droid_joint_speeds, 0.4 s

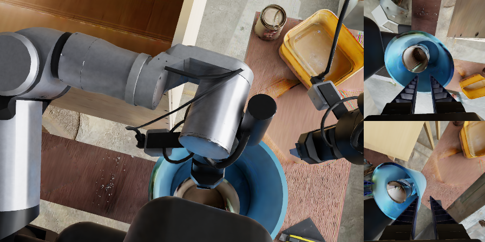R joints -64 -80 35 -116 -109 87 -69, 317 -187 281, 2 36 -93, 53 -80 -29, 31. L joints -108 41 -67 -106 114 89 -103, 235 -22 296, -16 0 -99, 98 14 -16, 31. Camera 133 2 1083, 22 6 -97, 26 -97 0

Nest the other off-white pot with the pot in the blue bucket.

done
